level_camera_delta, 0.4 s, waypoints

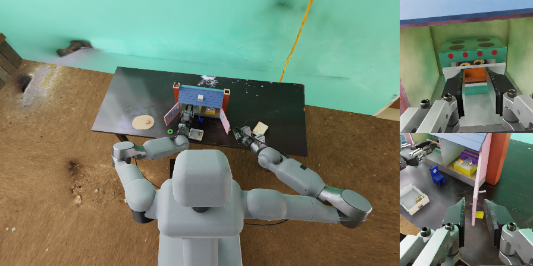R 206 1083 598, -38 50 78, 90 0 44, 23. L -59 1195 840, 16 9 98, 99 1 -16, 22. Camera 1274, 0 88 47, 100 -1 0

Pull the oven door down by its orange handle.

R499500499500500500501 L500506498503499500511
